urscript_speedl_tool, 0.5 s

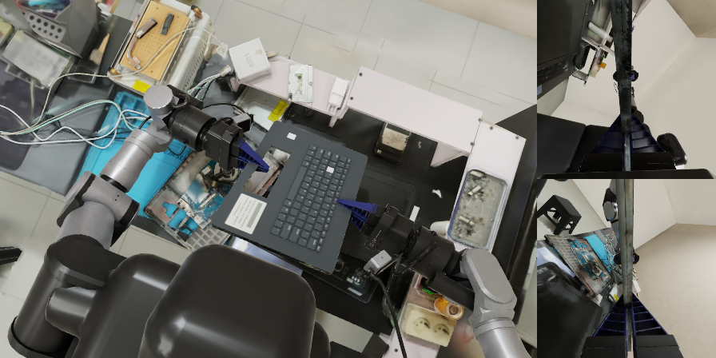R 149 858 60, -88 14 45, 14 -83 53, 8. L -9 884 143, 87 -15 -46, 14 -83 53, 8. Camera 1123, 0 99 13, 100 0 0

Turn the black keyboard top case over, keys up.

speedl(in_tool([0.000, -0.002, 0.000, 0.01, 0.00, -1.05]), a=5) # right
rq_move(255) # right
speedl(in_tool([0.001, -0.002, 0.000, 0.01, 0.00, 1.05]), a=5) # left
rq_move(255) # left
